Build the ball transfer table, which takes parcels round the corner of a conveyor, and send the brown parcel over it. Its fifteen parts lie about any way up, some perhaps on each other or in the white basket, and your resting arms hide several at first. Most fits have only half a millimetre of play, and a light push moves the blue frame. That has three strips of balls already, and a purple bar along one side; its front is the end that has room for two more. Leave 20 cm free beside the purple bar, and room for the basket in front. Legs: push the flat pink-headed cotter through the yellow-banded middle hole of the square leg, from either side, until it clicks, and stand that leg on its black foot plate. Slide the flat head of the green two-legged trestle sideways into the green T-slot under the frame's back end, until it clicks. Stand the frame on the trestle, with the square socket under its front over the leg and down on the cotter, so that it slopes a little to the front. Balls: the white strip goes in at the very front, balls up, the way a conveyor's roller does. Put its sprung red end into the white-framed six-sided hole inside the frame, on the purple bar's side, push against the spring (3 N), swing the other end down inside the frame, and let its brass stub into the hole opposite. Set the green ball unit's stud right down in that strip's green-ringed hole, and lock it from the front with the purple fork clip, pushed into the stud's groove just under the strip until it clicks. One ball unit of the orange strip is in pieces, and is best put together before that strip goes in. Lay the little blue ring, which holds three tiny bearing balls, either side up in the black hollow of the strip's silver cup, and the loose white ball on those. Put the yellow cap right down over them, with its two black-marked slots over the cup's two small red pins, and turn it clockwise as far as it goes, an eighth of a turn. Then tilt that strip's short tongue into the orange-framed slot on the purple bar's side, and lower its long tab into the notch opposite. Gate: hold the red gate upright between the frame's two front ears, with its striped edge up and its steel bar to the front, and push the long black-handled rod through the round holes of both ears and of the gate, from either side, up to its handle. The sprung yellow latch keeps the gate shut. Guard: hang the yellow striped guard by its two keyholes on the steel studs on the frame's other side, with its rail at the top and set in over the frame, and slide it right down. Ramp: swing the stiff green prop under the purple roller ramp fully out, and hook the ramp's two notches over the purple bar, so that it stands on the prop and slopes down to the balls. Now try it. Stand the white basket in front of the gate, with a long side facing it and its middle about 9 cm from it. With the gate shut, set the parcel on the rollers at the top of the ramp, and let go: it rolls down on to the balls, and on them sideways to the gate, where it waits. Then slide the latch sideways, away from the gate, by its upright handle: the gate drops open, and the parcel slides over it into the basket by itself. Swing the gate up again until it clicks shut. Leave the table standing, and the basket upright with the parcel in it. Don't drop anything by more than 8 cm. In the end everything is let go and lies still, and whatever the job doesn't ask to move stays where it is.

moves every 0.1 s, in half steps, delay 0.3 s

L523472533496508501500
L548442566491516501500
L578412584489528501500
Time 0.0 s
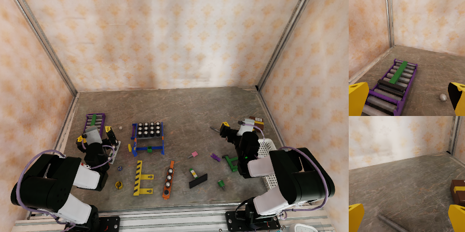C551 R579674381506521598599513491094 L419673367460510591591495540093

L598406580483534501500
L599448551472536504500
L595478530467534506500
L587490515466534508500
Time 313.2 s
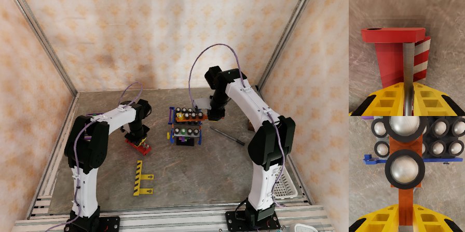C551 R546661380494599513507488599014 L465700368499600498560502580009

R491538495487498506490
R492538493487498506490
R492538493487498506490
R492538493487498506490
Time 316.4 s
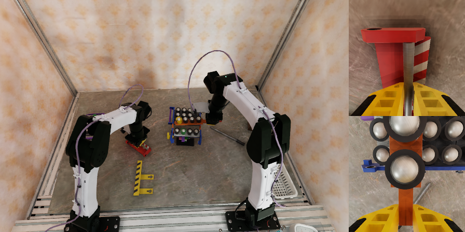C551 R545668379491599507507494600014 L465703368498600499560502580009

hold
R500502500 L501506498
R500508500 L501512498
R502510501 L500514500
R503510499 L501510503
R502504501 L503506503
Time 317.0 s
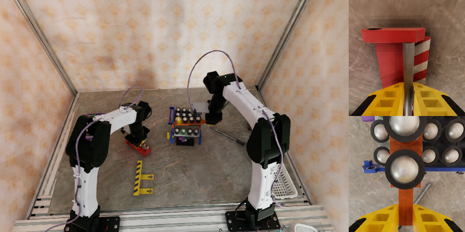C551 R545668379491599507507494600014 L464703368498600498560503580009

L501504503
R501498504
R501498504
hold
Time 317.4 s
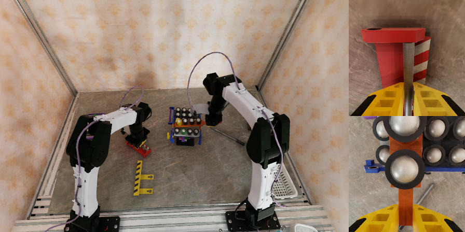C551 R545670378492600505506496600014 L464704367498600498560503580009

hold
hold
R502496501
R502496501
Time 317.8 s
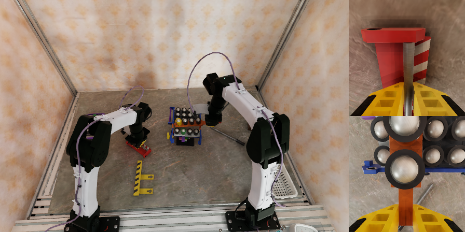C551 R545670379491599505506495600014 L464705368498600498560502580009

R503496499
R502494501
R502494501
R502496501
R502504501 L500500500498500499518
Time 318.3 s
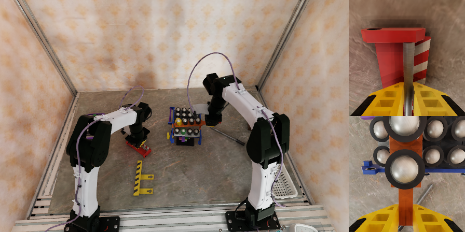C551 R545670379491599506507495600014 L464705368498600498560502580009

R501510503 L500500500498500499518
R502510501 L500490500498500499514
R501510503 L502478501
R501504503 L502464501
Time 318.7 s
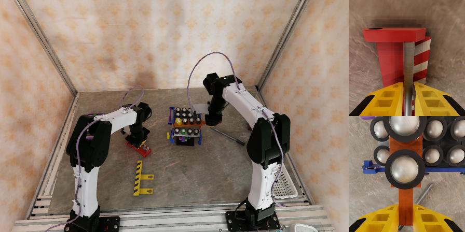C551 R545670379491599506507494600014 L464705368498600498560503580025

L502454501
L501452503
L501450503
L500450500
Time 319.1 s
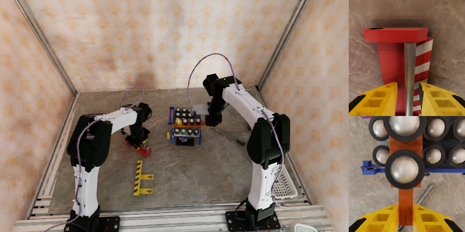C551 R545671379491599506507494600014 L464705367498600497560504580025

L500448500
L500446500
L502442501
L502440501
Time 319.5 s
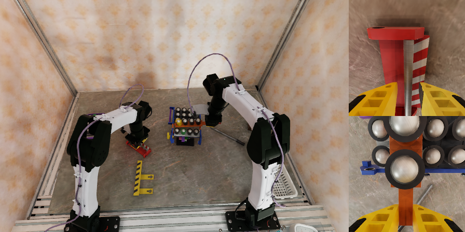C551 R545671379491599506507494600014 L464703368497600497560504580025

L502442501
L502448501505500497500
L502450501505500497500
L501450503506500495500
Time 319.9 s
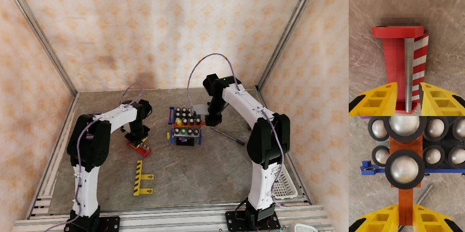C551 R545671379491599506507494600014 L464701368497600495560505580025

L503452503508500496500
L503452503508500496500
L503456505508500496500
L503472503
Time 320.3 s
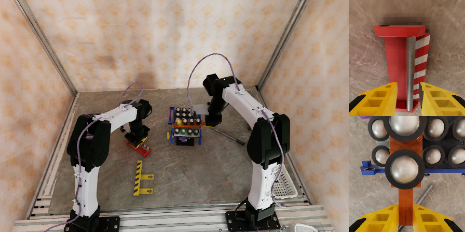C551 R545671379491599506507494600014 L464700367497600495560506580025

L501492498
L499504496
L501506496
L501506498
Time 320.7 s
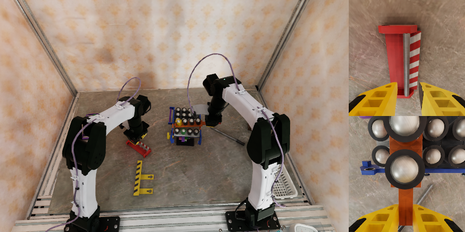C551 R545671379491599506507494600014 L465694368499600499560501580025

L501506498
L501506498
L501506498
L500506500
L500506500
L500506500
L500506500
R502506501 L500506500
R503512503 L500506500
R503514503 L500506500
R501508504 L500506500
R499504504 L500506500
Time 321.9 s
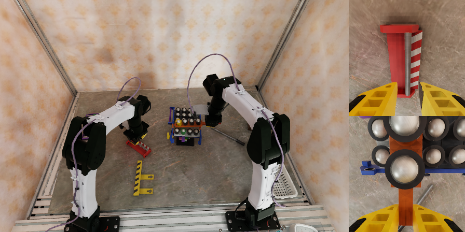C551 R545672379491599506506494600014 L465694368498600499560502580025

L500506500
L500506500
L500506500
L500506500
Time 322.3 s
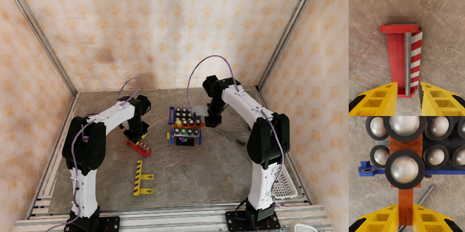C551 R545673379491599506506494600014 L465694368498600499560502580025

L500504500
L500504500
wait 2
R500506500
R501512503
R501512503
R501508504
R501504504
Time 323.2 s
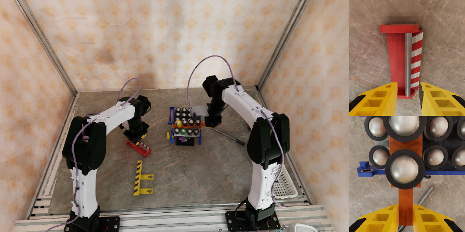C551 R545673379491599506506494600014 L465694368498600498560502580025

R501502503
hold
hold
hold
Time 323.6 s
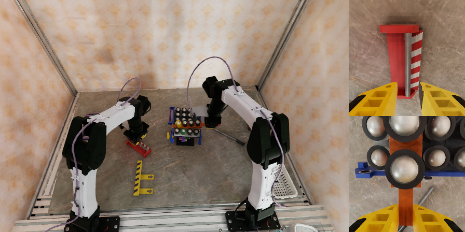C551 R545674379491599506506494600014 L465694368498600499560502580025

R501502503
R499504504
R499504504
R499502504
R499504504
R499502504
R499504504
R499502504
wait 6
R499502502502500501490
hold
hold
hold
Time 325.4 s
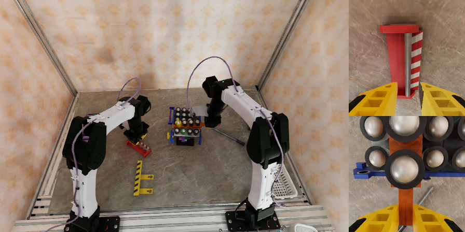C551 R545674380491599507506494600014 L465694368498600499560502580025

hold
R501502496
R502502494
R502502494
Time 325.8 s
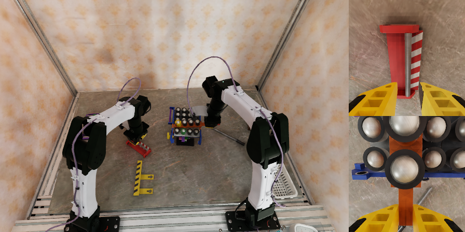C551 R545674380491599508506493600014 L465694368498600499560502580025

R502500494
R501496498
R501496498
R501494498
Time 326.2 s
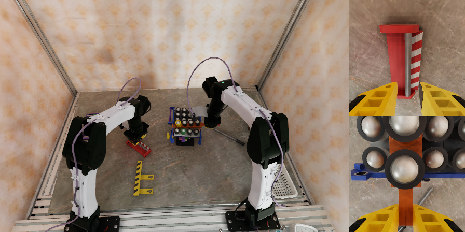C551 R545675380491599507506494600014 L465694368498600499560502580025

R501494498
R500494500
R500494500
R502496501
R502498501
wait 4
R499500502
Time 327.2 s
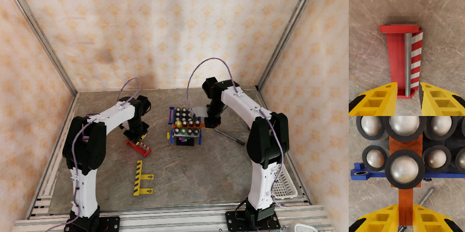C551 R545676380491599507506494600014 L465694368498600499560502580025

R500504500
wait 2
R499496502
R499496502
hold
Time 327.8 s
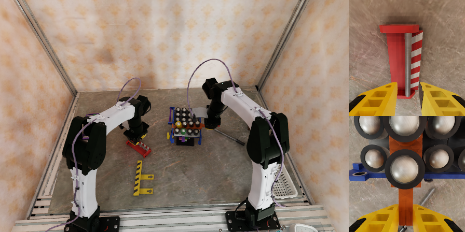C551 R545677379491599507506494600014 L465694368498600499560502580025

R497502501
R497506501
R497506501
R500504500
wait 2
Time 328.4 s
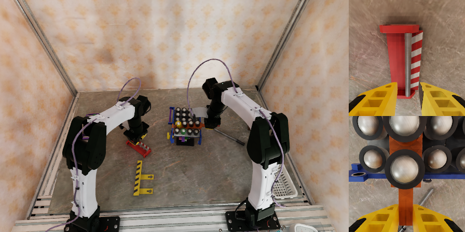C551 R545677380491599507506493600014 L465694368498600498560502580025

R500506500
R500510500
R500508500
R500506500
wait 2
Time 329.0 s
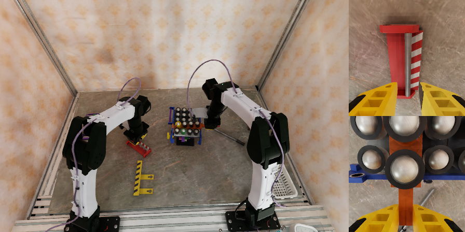C551 R545678380491599507506493600014 L465694368498600498560502580025

hold
R494500500
R488500498
R488500498
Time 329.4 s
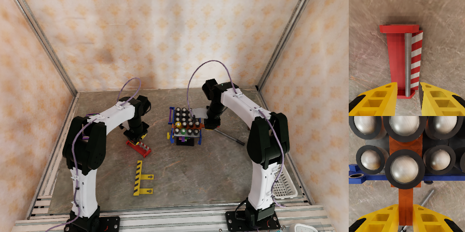C551 R545678380491599507506493600014 L465694368498600498560502580025

R492500499
R494500500
R494500500
R494500500
R494500500
R494500500
R494500500
R496500501
R496500501
hold
R496500501
R493500502
R493500502
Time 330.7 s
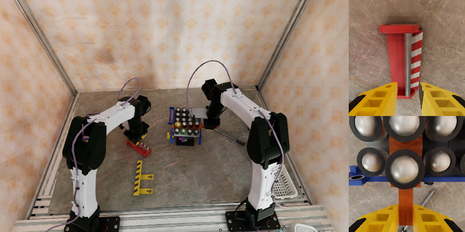C551 R544678380491599507506493600014 L465694368498600498560502580025

R494500505
R498500506
R498500506
R499502504
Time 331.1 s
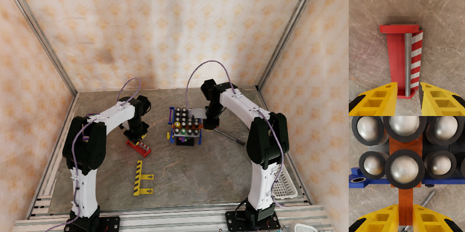C551 R544678379491599507507493600014 L465694368498600498560502580025

R499502504
R499502504
R499502504
R499504502
R499504502
R498504499
R498504499
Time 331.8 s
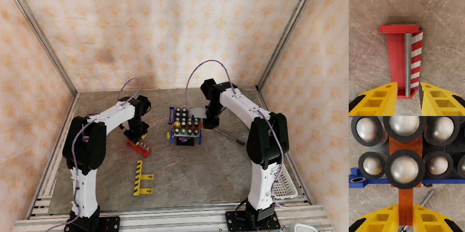C551 R544677380491599508507492599014 L465694368498600498560502580025

R497504501
R496506501
R494506500
R492506499
R494506500
R494504500
R496504501
R496504501
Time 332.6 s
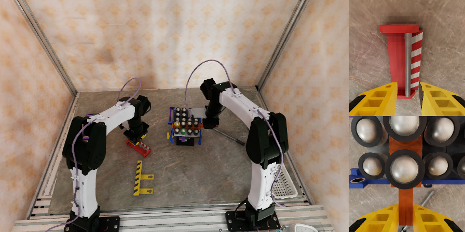C551 R543678380492599508506493600014 L465694368498600498560502580025

R496504501
R498504499
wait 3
R502504501502500507490
R503506503503500511490
R503512503502500513490
R504514501502498513490
R504514501502498513490
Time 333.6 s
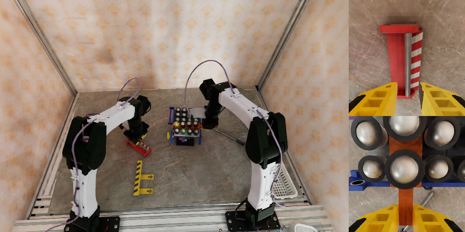C551 R543678380491599508506493600014 L465694368498600498560502580025

R504512501503498509490
R506508502505498506490
R508502502506498502490
R510500503506498500490
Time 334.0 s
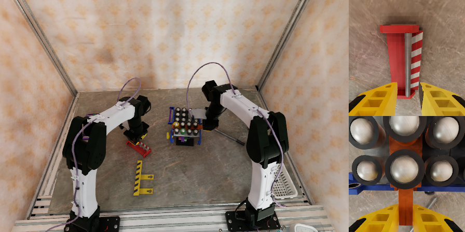C551 R543681380485599506507495600014 L465694368498600498560502580025

R510500503506498500490
R510500503506498500490
R510500503506498500490
R508498502
R508496502
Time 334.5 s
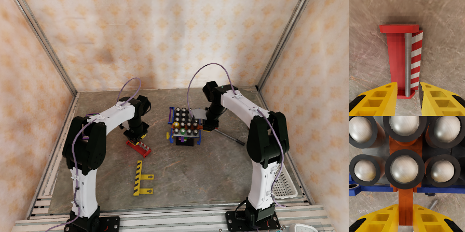C551 R542682380483598506507495600014 L465694368498600498560502580025

R506496502
R506496500
R504496499
R504496499
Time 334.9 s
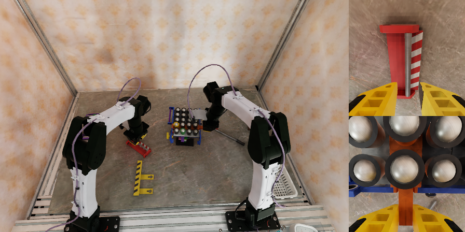C551 R542682380482598507506494600014 L465694368498600498560502580025

R504496499
R504496499
R504496499
R504496499
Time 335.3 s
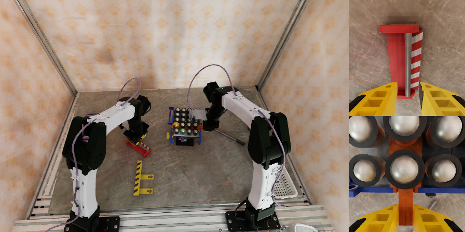C551 R543682380482598508506493600014 L465694368498600498560502580025

R503496499
R503496499
R501496498
R503496499
hold
R501504498499502504490
R501510498499500508490
R500514500501500511490
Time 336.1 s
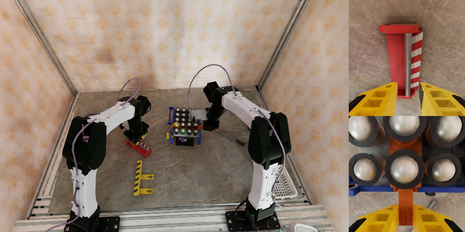C551 R543682380482598508506493600014 L465694368498600498560502580025

R502514501499500510490
R500512500497500510490
R500510500496500507490
R501508498496500507490
R501508498496500507490
